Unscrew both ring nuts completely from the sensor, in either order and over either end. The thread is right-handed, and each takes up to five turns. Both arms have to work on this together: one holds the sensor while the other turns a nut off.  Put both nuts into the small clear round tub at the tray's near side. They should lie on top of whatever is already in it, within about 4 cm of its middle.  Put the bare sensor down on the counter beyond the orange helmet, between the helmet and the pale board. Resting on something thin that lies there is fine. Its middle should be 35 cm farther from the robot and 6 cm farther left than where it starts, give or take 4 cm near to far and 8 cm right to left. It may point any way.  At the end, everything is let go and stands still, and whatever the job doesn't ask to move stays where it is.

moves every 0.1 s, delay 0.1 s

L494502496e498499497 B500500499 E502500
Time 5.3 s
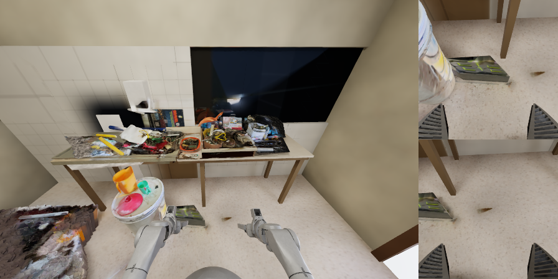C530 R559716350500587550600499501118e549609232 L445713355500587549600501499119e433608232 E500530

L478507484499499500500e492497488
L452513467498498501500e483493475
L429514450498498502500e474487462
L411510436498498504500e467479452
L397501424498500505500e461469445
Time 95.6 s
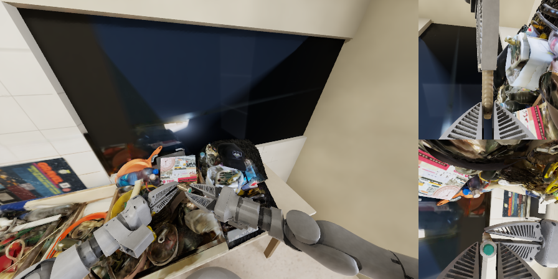C531 R478598327409508540460510409023e622578238 L467600335556509583500599489013e408570187 E500530

L495500503
Re496505495 L493500503
Re496506494 L495501502
L496502502
L496501502
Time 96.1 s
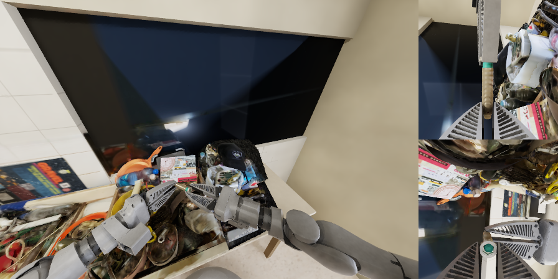C531 R479598328409508540460510409023e622579238 L465600336555509583500599489013e407570188 E500530

L495501502
L496501501
L497501501
Re496505494 L497501501
Re496505494 L497501501
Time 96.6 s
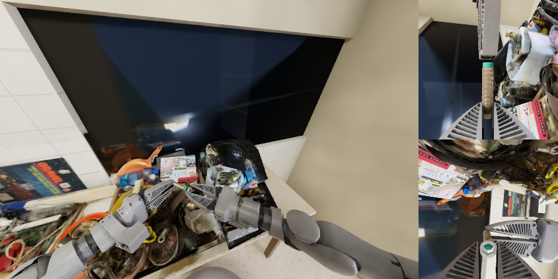C531 R479598328409508540461511409023e621580237 L463600337555509583500599489013e406570189 E500530

L498501501
L498501501
L498501501
L498501500
L498501500
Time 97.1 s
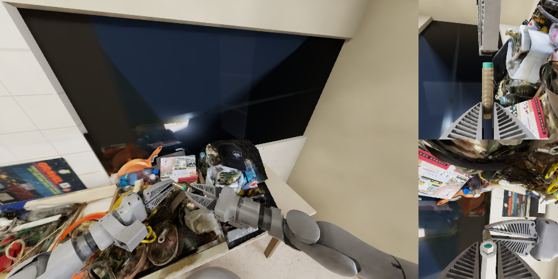C531 R479598328409508540460510409023e621580236 L461600338555509583500599489013e405570190 E500530

L498501500
L498501501
L498501501
Re497504496 L498501501
Re496504495 L498501500
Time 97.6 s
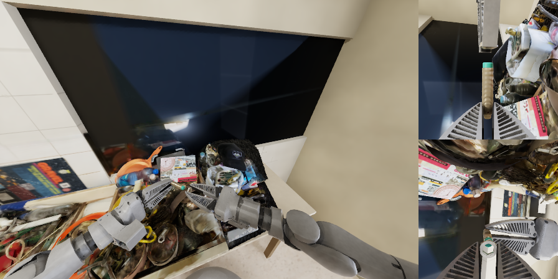C531 R479598328409508540461511409023e620581236 L460600338555509583500599489013e404570190 E500530

L498501500
L498501500
hold
hold
hold
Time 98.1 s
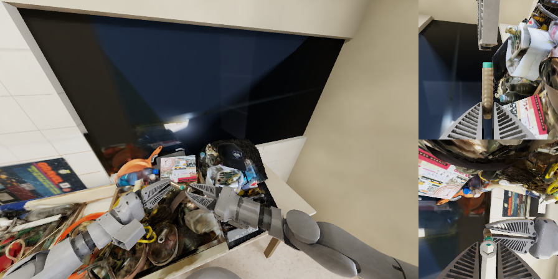C531 R479598328409508540460510409023e620581235 L459600338555509583500599489013e404569190 E500530

hold
L487506502498498502490e498496499
L451521506494492504490e492487498
L402536508489485506490e486475497
L360539506487478508490e481465498
L336527500488475509490e479460499
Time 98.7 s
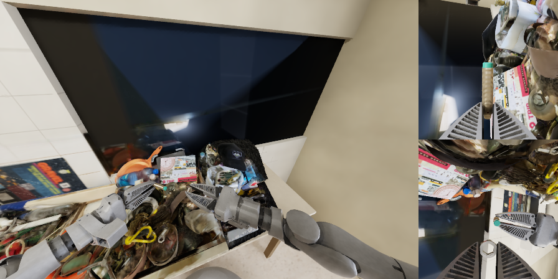C531 R479598328409508540461510409023e620582235 L432608341542519589497598480013e400563190 E500530

L398515496492484506490e487474501
L399502493494484506490e488475502
L376486491495481506490e487470504
L373479489497480507490e487470505
L424486491498488504490e492481504
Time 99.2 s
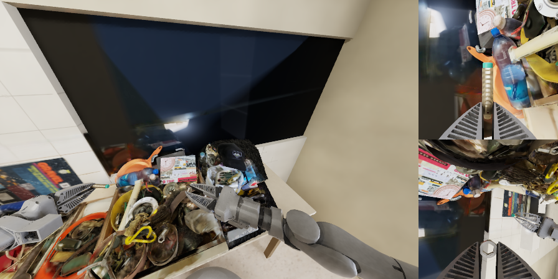C531 R479598328409508540461510409023e620582235 L368607340507532595495595469013e393549190 E500530

L469495495498495502490e497491502
L492501498
L498502499
hold
L499502499
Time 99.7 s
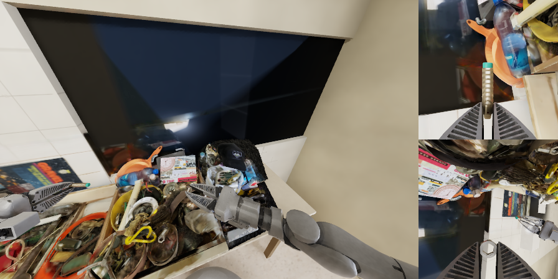C531 R479598328409508540461510409023e620582235 L355604338499533594495594467013e391545192 E500530

L498502499
L499501500
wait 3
L498505502500499499490e499504502
L491518508497497497490e496511509
L482536517494494494490e492520519
L476550526491491492490e488526530
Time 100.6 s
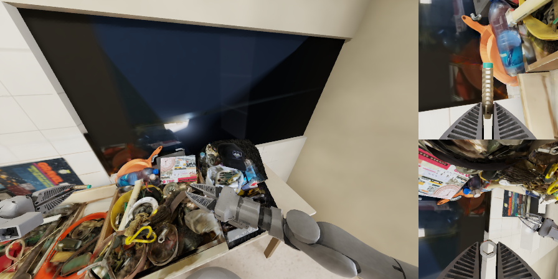C531 R479598328409508540461510409023e620582235 L352613340497539592501592461013e390549197 E500530

L475562531488489491490e486529540
L476568534484489489490e485529549
L478568533481489489490e485525558
L479561530480489489490e486517562
L479551521478488490490e487508564
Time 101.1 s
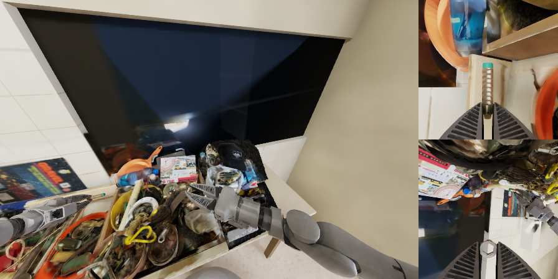C531 R479598328409508540461510409023e620582235 L343652352492568573527572436013e383559219 E500530

L477536512478488491490e489500562
L475519504479487491490e492492557
L474505496481487492490e493486551
L474492492484487494490e495483542
L477485489487488495490e497483533
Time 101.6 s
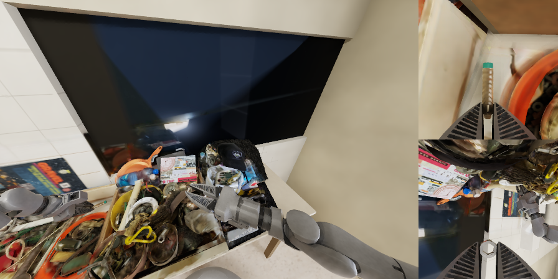C531 R479598328409508540461510409023e620582235 L335666349493591542549540423013e379559242 E500530

L483484491491490495490e498485524
L489487496495494497490e499490515
L494492500499497499490e500495506
L498496501
hold
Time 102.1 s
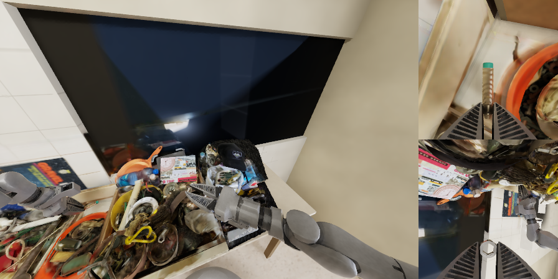C531 R479598328409508540461510409023e620581235 L329662345494595530560527425013e378553252 E500530

hold
L500499502
L500499502
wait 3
R502505498499500497500 L500506503
R504510496497500495500 L499512504
R503507496497500497500 L499508503
R501508494497499496500 L500507505
